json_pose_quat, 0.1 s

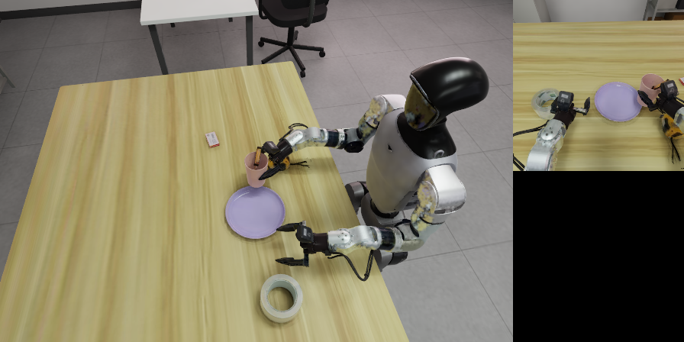R 377 -144 109, 89 36 -29, -38 93 1, 69. L 351 115 99, 93 -22 -29, 23 97 0, 84. Camera 469 428 904, -10 -58 -81, -99 16 0
{"right": {"position": [0.377, -0.144, 0.109], "rotation": [0.583, -0.151, 0.789, 0.118], "gripper": 0.069}, "left": {"position": [0.351, 0.115, 0.099], "rotation": [0.593, 0.091, 0.797, -0.068], "gripper": 0.084}}

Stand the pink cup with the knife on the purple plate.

{"right": {"position": [0.383, -0.111, 0.109], "rotation": [0.578, -0.183, 0.782, 0.142], "gripper": 0.028}}
